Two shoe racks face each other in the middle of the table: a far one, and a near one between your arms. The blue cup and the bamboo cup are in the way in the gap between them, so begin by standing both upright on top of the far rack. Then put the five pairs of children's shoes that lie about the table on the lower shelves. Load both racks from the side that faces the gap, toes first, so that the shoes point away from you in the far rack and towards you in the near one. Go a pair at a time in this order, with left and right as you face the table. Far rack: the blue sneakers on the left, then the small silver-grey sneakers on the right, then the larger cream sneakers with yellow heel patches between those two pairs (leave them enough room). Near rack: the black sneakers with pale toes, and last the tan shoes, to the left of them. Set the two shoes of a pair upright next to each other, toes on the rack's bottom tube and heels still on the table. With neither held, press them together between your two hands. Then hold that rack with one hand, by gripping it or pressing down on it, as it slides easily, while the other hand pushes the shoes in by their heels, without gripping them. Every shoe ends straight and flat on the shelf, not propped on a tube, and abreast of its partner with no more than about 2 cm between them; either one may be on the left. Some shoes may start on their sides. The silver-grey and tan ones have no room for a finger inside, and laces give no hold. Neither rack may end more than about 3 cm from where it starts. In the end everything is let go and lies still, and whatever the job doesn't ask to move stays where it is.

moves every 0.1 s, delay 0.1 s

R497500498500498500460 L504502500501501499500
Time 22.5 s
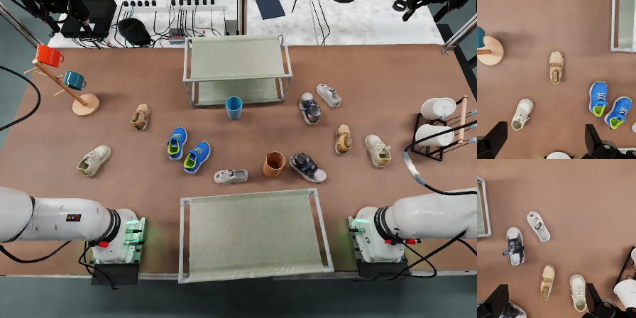C570 R635617407499600507600501498089e634565284 L376614393497600492600503496089e373565283

R493500496500496501460 L508503500501502499500
R483505488500491502460 L520513500503504497460
R474509481500487503469 L532521500504507496460
R460517469501482504485 L548535499506509495460
R451522459502478505493 L559544495507511494466
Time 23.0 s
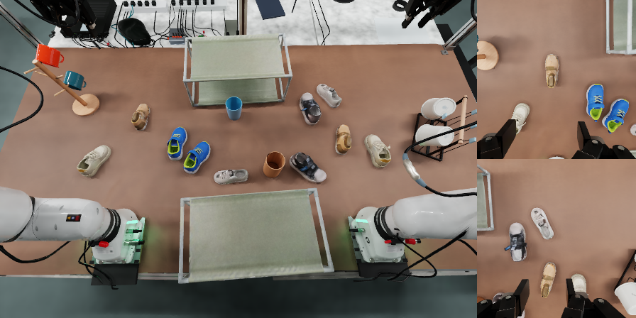C570 R629620405497600505600503508039e633565281 L383620396499600495600501492058e374565282

R443528447503476506500 L567550491508512494482
R439533439504474506500 L570553487509513493491
R439536435505474506500 L571554486509512493500
R440539433505475506500 L570554486509512494500
R442540432505475506500 L570553488509512494500
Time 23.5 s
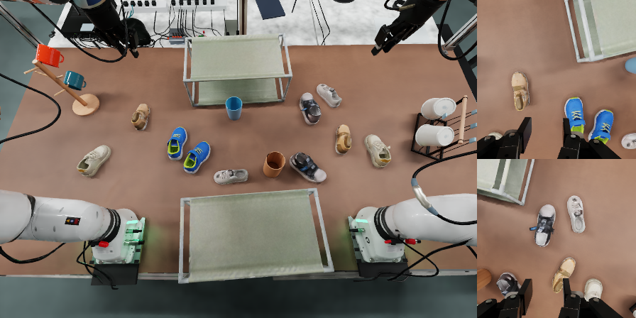C570 R608631390489599504593508536039e632563268 L408639397506600503597495478040e377564279

R444540433506476506500 L570552490509512494500
R445540434506476506500 L571551492509512494500
R447540434507476506500 L572552495509512495500
R448540434507477506500 L573554498509511495500
R449540435507477507500 L575556501509511495500
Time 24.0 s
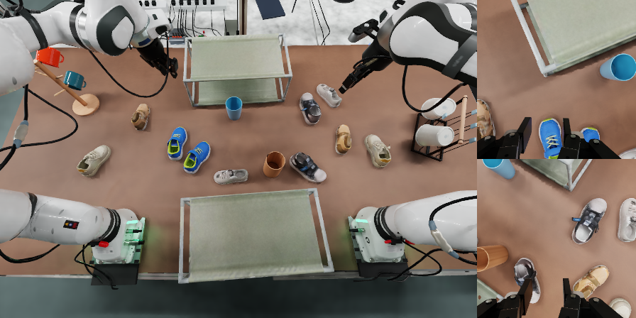C570 R584648367482598503576512564039e634564252 L436660395513598514592493462040e380565280

R450540435508477507500 L574557503509510495500
R451540436508477507500 L573557505509510496500
R453540436508478506500 L570556507510510498500
R453540436509478506500 L568554508510510498500
R454541437509478506500 L557548509509508498500
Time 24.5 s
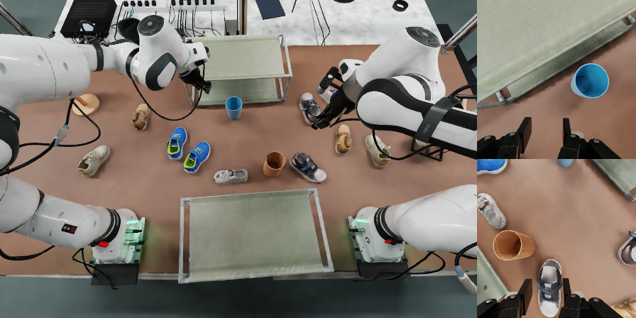C570 R563665343474596503553512584039e639566243 L463682395521595523585493448040e387569292

R455542438509477507500 L548542511508507498500
R460541443509478507500 L531530513506505499500
R463541448509479506500 L519520514505503499500
R470538460508481505500 L510508513504502500500
R474537469507483504500 L505500511504501500500
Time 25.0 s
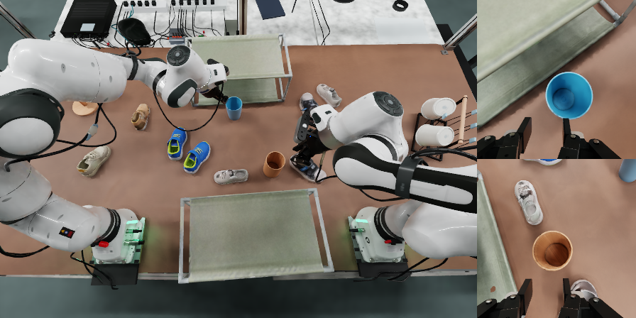C570 R545681320465594505526505596039e643566243 L478697395526593527580494441040e394577304

R481530482504488503500 L503496509503500501500
R487524492503491502500 L502495507
R492515499502495501500 L502495506
R495508502501497501500 L502496505
R496502502 L502497504
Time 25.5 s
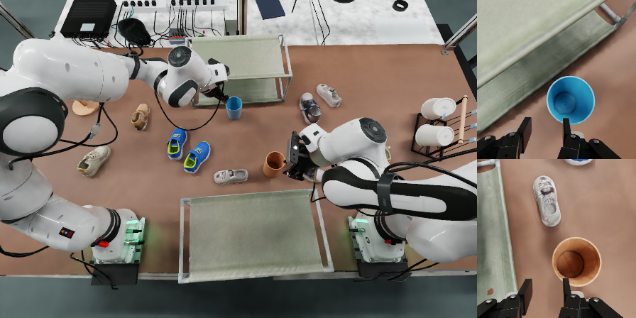C570 R540691313463593505513500599039e640564250 L479697397526592528580496440040e395578305

R496499501 L501498502
R496498501
R496498501
R496499502
R497499502
